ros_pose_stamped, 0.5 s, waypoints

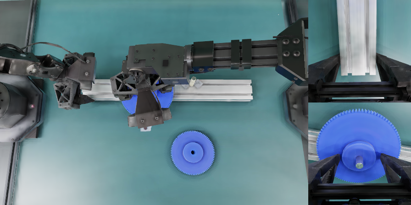R 38 46 64, 1 1 -100, -20 98 1, 73. L 58 212 24, -1 -39 -92, -100 2 1, 60. Camera -140 -4 682, 23 4 -97, 0 -100 -4
right_pose: {position: {x: 0.0384, y: 0.0456, z: 0.0644}, orientation: {x: -0.099, y: 0.995, z: 0.006, w: 0.004}}
right_gripper: {position: 0.0734}
left_pose: {position: {x: 0.0576, y: 0.2118, z: 0.0244}, orientation: {x: 0.688, y: -0.698, z: 0.136, w: 0.145}}
left_gripper: {position: 0.0604}

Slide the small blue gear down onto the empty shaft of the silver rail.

right_pose: {position: {x: 0.0313, y: 0.0363, z: 0.1174}, orientation: {x: -0.100, y: 0.995, z: 0.001, w: 0.003}}
right_gripper: {position: 0.0733}
left_pose: {position: {x: 0.0576, y: 0.2119, z: 0.0243}, orientation: {x: 0.687, y: -0.699, z: 0.136, w: 0.145}}
left_gripper: {position: 0.0197}
